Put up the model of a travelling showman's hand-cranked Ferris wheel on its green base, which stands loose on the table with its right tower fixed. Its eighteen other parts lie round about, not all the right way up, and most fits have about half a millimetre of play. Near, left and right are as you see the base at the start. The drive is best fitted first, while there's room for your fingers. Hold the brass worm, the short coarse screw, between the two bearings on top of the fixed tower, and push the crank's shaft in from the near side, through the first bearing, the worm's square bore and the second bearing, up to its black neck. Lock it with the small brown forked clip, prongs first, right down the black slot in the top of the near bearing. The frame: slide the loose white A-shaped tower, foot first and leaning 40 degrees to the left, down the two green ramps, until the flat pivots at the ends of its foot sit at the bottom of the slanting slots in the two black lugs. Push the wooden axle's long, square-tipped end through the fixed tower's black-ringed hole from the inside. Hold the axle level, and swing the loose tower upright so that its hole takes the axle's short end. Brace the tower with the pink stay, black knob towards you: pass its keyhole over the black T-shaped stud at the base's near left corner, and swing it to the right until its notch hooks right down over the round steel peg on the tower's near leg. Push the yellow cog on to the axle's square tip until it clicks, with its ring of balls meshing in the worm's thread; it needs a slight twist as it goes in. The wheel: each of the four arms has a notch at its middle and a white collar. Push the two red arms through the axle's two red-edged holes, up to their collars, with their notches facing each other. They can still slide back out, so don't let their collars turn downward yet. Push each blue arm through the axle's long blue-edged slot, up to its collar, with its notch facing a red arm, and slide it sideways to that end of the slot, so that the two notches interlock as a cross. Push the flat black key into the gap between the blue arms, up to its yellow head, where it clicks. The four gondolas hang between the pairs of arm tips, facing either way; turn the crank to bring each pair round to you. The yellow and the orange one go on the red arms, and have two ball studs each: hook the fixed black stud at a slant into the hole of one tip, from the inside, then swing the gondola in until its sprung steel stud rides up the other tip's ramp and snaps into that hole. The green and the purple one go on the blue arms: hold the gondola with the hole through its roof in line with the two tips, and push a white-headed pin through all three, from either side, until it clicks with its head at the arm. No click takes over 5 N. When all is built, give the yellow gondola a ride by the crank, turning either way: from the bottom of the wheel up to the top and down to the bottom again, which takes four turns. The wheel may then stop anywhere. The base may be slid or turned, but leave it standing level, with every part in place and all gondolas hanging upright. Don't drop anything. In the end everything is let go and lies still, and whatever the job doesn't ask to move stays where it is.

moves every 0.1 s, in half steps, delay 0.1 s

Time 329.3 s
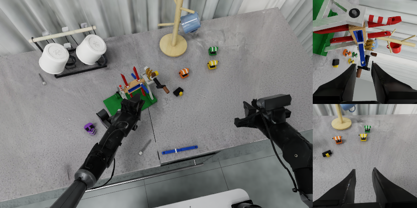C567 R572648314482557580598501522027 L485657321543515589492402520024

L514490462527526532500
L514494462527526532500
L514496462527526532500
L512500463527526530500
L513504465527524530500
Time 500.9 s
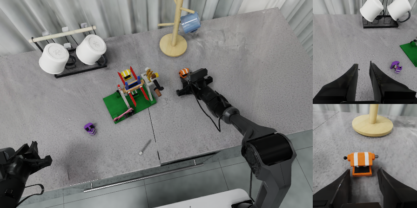C567 R530690364459545579589501546045 L406647278484557581598499521018

R494496501
R494496499
R494496499
R494496499
R496496498
R498496500
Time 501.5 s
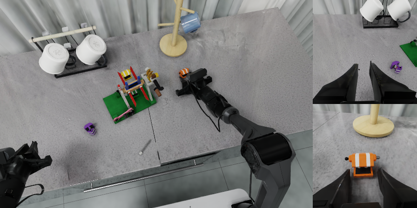C567 R529690364458544579589501546045 L406647278484557581598499521018

hold
hold
R500498500500498500460
R500498500500500500460
R500498500500500500471
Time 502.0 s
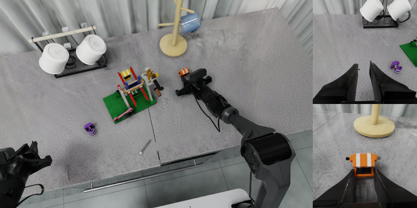C567 R529689364458544579588501547030 L406647278484557581598499521018

R502498502500500500472
R502498502500500500472
hold
hold
hold
hold
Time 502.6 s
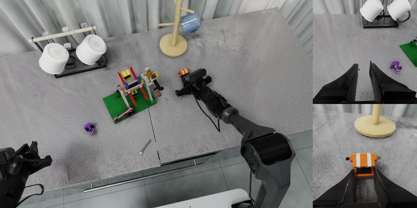C567 R529690364457544579588500547029 L406647278484557581598499521018

hold
R502476498
R499452494
R503448466490502499490
R504452439484504498490
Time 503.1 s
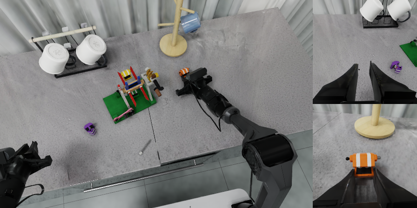C567 R529687363458545579588501547029 L406647278484557581598499521018

R503474443486504497490
R502496434482506496490
R500508422478506496490
R503510411476508496490
R501508405476510496490
